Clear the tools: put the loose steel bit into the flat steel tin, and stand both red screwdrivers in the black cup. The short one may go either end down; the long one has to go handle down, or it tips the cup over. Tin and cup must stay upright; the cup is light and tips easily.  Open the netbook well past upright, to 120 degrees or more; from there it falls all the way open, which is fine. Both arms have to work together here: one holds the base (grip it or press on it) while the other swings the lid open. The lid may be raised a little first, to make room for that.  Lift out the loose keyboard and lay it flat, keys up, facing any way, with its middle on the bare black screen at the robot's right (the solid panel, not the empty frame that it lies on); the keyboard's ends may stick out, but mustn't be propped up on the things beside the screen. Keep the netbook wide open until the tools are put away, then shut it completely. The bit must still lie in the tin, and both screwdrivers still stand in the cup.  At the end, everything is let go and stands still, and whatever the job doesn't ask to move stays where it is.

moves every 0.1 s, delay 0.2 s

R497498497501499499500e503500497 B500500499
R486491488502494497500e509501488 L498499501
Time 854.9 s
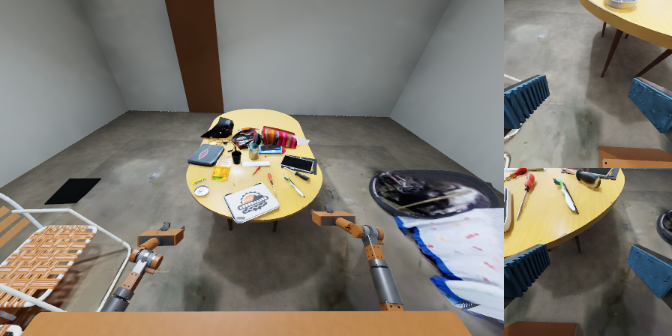C538 R595684389497564576600502502088e603650254 L403697370499566575600499502088e401653236 E500539

R471483475503488495500e518502478 L498499501
R454482459504482494500e526501467
R436483440504477494500e532499460
R422487418502473495500e536496455
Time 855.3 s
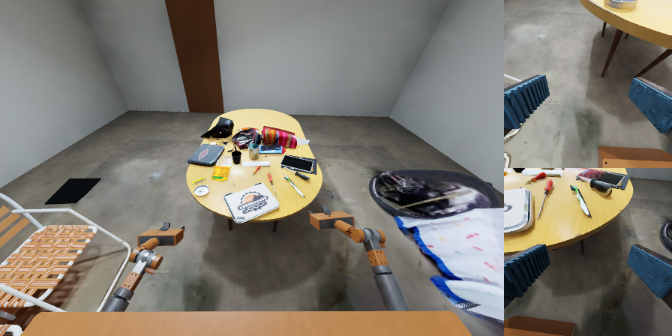C538 R582677380488560579598497518088e610650246 L403697370499566575600499502088e401653236 E500539

R415491398500471497500e538491453
R417493383498470499500e537488454
R427492377496471501500e534485458
R441491384495475503500e529485465
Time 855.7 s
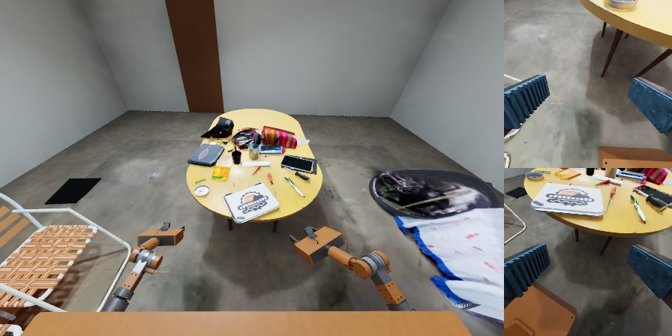C538 R547672339458560568582493556088e624648229 L403697370499566575600499502088e401653236 E500539

R459490406495481503500e522487474
R478493442497489501500e513492485
R493497478499495500500e505497494
R499500496
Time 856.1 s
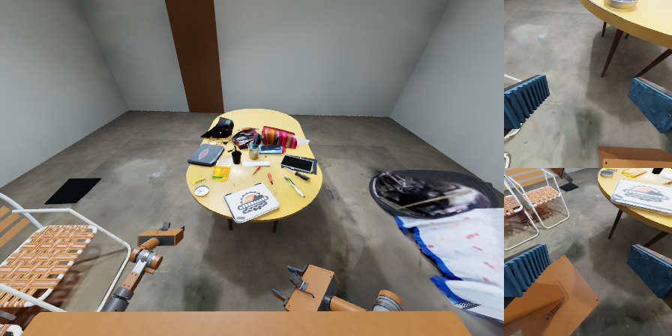C538 R528669299439562549563501578088e633643218 L403697370499566575600499502088e401653236 E500539

hold
hold
hold
L503498500500501500500e499500501
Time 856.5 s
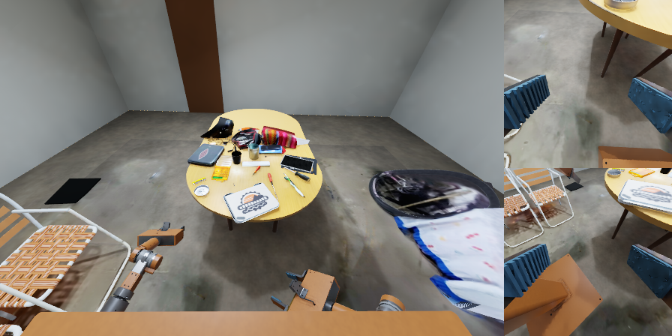C538 R528669299438562548562502578088e634642217 L403697370499566575600499502088e400653236 E500539

L511491500499504500500e495499503
L521482497497508500500e490499507
L531474493496512500500e485498509
L540468487495517501500e481496511
L547465477494521502500e478495513
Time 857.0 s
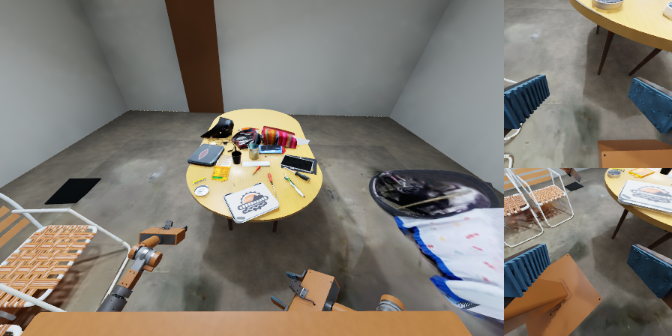C538 R528669299438562548562501578088e634642217 L411691368507570571600498491088e396652238 E500539

L552465466493525502500e476494514
L552467453493529503500e475493514
L547468443493532505500e475492514
L539472435493533506500e477491514
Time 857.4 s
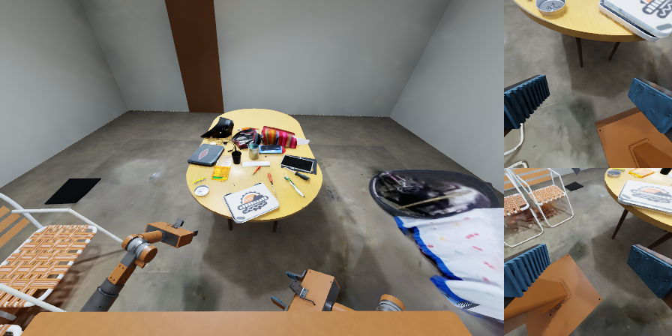C538 R528669299438562548562501578088e634642217 L433677353529578556590498456088e387650244 E500539

L529475433494532506500e478491513
L518480435495530507500e481492511
L509484444496525506500e484493509
L503489457497519505500e488494507
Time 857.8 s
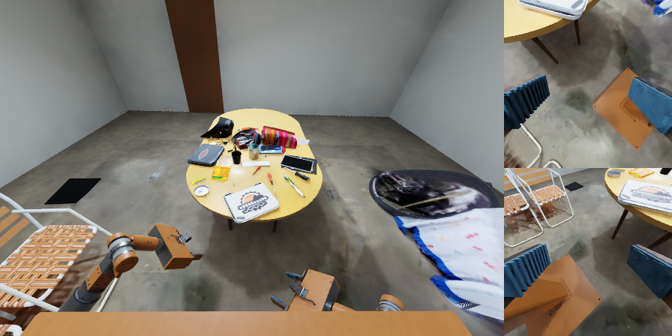C538 R528669299438562548562501578088e634642217 L447667324542586530559499419088e379647248 E500539

L500494475499512503500e493496504
L500497491500504501500e497499501
hold
hold
